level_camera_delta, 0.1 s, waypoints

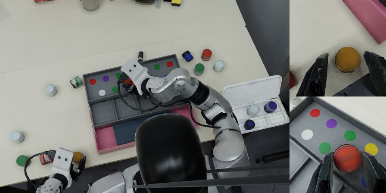R -54 839 398, -60 66 45, 61 1 79, 32. L -213 916 175, 24 64 73, 95 -2 -30, 48. Camera 950, 0 92 38, 100 0 0

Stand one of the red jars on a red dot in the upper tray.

R500505500502500500492 L503509503499501502499
